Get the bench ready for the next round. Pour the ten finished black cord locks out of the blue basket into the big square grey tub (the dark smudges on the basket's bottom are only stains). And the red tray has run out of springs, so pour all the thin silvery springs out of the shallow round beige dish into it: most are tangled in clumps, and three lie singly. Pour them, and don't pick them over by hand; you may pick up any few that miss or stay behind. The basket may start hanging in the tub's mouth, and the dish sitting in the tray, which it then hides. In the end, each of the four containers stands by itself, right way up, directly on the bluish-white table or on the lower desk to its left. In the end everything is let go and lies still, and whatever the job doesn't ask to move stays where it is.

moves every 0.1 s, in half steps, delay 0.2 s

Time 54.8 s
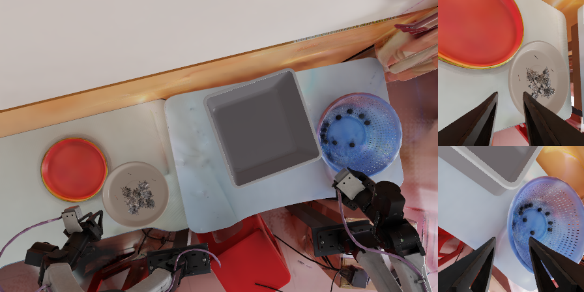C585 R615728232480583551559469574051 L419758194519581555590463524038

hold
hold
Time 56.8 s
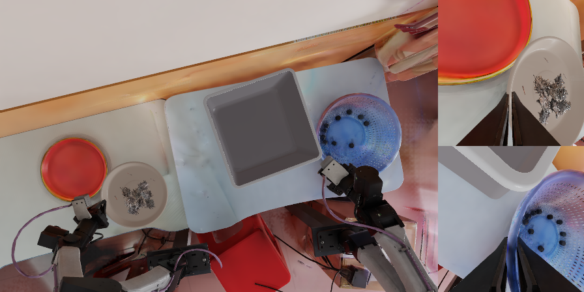C585 R610743240478584550558469576013 L421771201520581555589462524003

R507504502499504498488 L507506502
R506504500 L506506500
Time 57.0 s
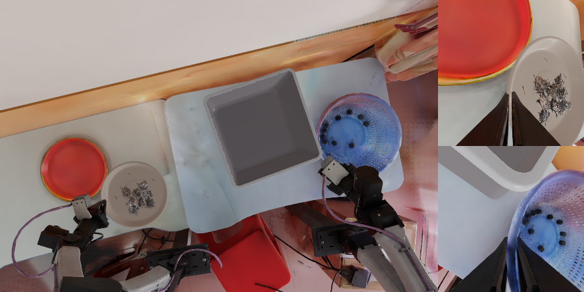C585 R610743240478583551558469575013 L421771201520581555589462524003

R504504499 L506506498
R504504499 L506506498
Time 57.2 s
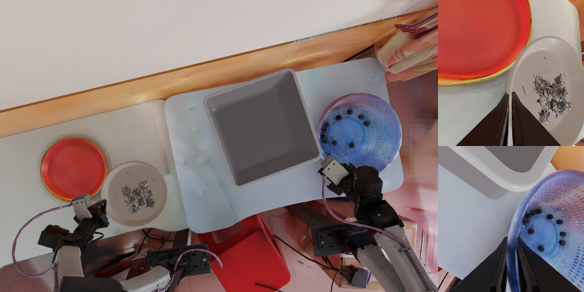C585 R610743240479583551559469575012 L421771202520581556589462524003

R506500500 L506500498
R508496499 L506494498
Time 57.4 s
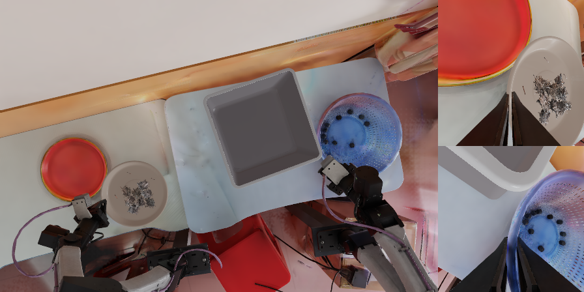C585 R610743240479583551559469575012 L421771202520581556589462524003

R516482503 L506472498
R523466505 L506450498
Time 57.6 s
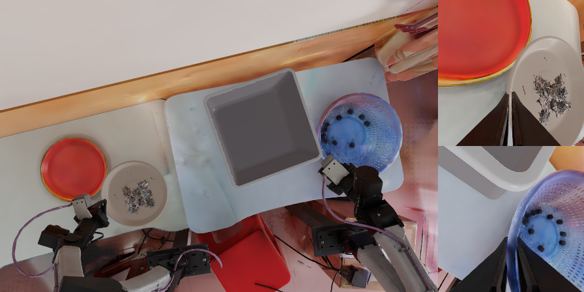C585 R610743240479583551559469574012 L421771202520581556589462524003

R523444505 L504432499
R513422506 L499418498
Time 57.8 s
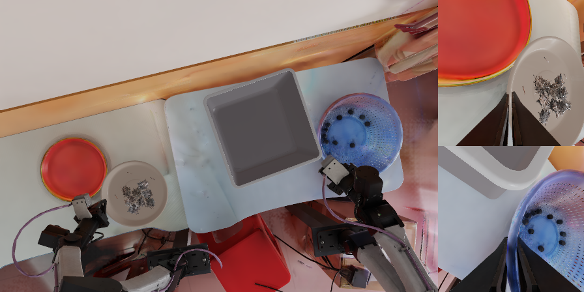C585 R611743240480584551560469574012 L421771202520581556589462524003

R501400508507492502490 L497432497
R495386510509492503490 L495452497
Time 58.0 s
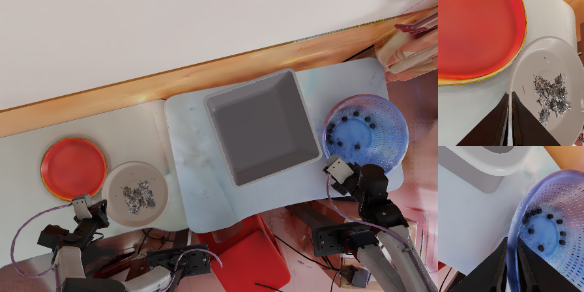C585 R614742240483586549561471574012 L422768202520581555589462524003

R494378508508492504490 L495466497
R493378504505492503490 L493470498
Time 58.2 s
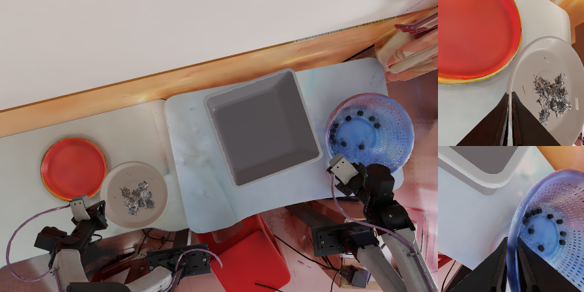C585 R615736241483585549561470573012 L422764202520581555589462524003

R494392500505492503490 L491472499
R494408496503492503490 L489474499
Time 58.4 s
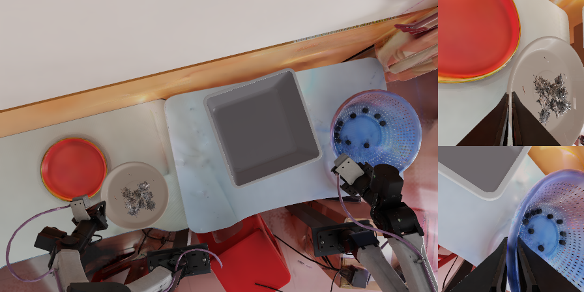C585 R615727242482585550561469573012 L423764202521581555589461524003

R494442494501494502490 L491482499
R494460496503494503490 L496492499
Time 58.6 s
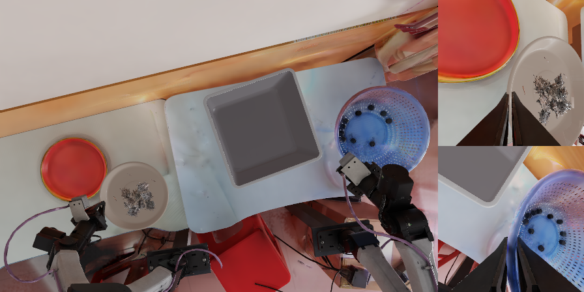C585 R615720242482584551560469573012 L422762202521581555589461524003

R494472500503494503490
R493474504505494503490
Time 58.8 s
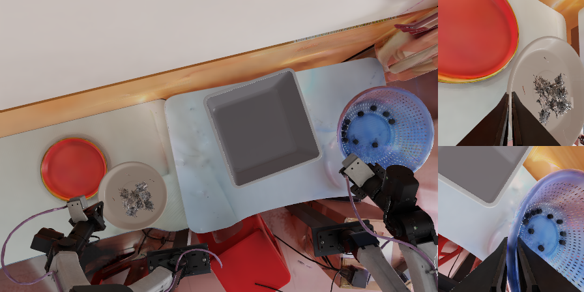C585 R615717241482585550560470574012 L422760202520581555589462524003

R492470507508494504490
R491468511510494505490
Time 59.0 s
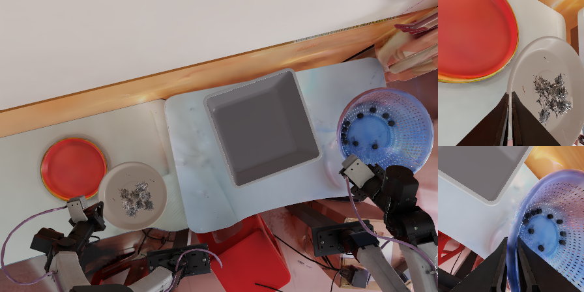C585 R615718240483586548560471574012 L422760202520581555589462524003

R491468511512494505490
R494476508509496503490
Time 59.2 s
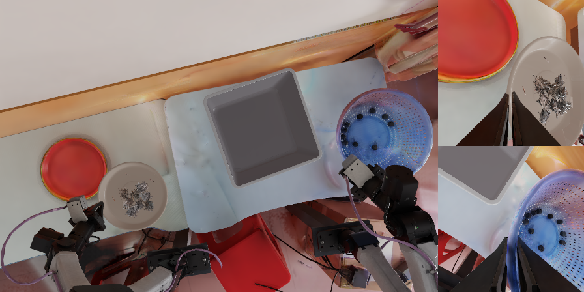C585 R615717240482586547560471575012 L422760202520581555589462524003

R497484505507498502490
R499488504
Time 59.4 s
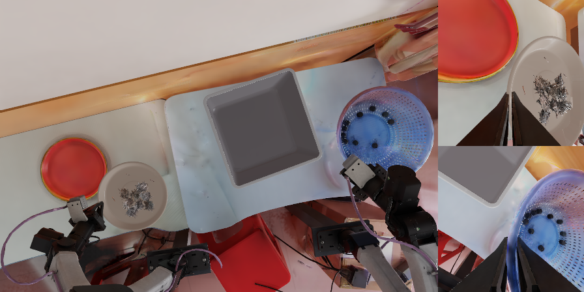C585 R614715241481585549559471575012 L422760202520581555589462524003

R499494504
R499496504
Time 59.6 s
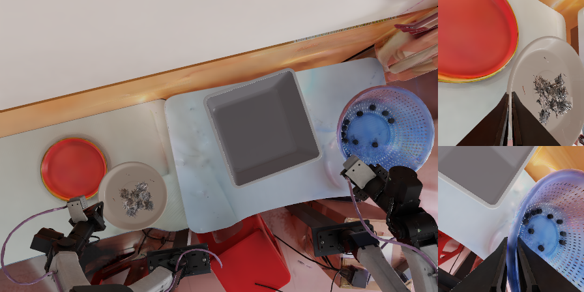C585 R614714241480584550559470575012 L422760202520581555589462524003

R501498504
hold
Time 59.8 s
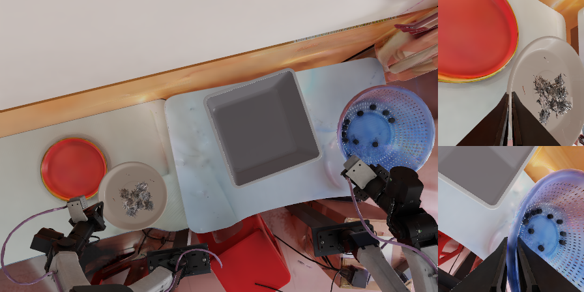C585 R614714241480584550559470575012 L422760202520581555589462524003

hold
hold
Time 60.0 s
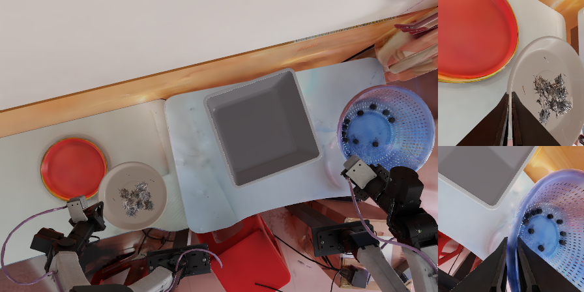C585 R614714241480584550559469575012 L422760202520581555589462524003

hold
hold
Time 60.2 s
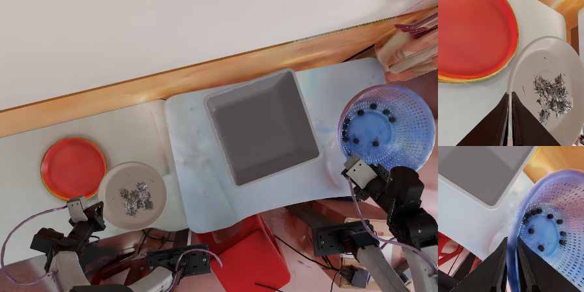C585 R614714242480584551559469575012 L422760202520581555589462524003

hold
R489496499 L491500499500498500497
R480490498 L480500496
R455472498 L451498493500492500497
R431460495 L428502485499488498497
